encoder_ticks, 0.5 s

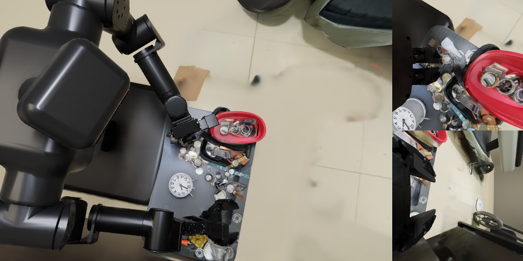R joints 9 -8 2 -101 -5 32 6, 484 -225 179, 80 13 -58, 16 -99 -1, 82. L joints -4 18 -50 -83 98 8 68, 224 61 31, 0 0 -100, 55 -84 0, 12. Camera 295 -72 1277, -3 13 -99, 98 19 -1
2150,1952,2071,898,1991,2408,2117,82,1998,2258,1479,1098,3160,2139,2826,12

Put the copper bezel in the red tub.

2150,1952,2071,898,1991,2408,2117,82,1978,2252,1459,1139,3168,2134,2798,13
